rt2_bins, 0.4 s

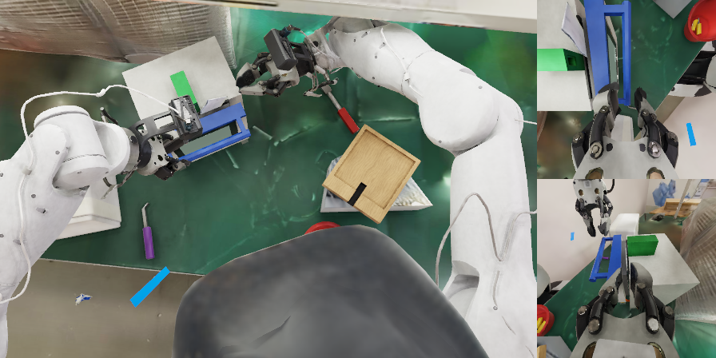R 524 -76 288, -3 99 -14, 100 3 0, 13. L 434 82 280, 4 -47 -88, -100 -7 -1, 25. Camera 179 -8 1038, 19 -7 -98, -34 -94 0

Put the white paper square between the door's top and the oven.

1 128 128 128 128 128 128 225 128 128 128 128 128 128 204
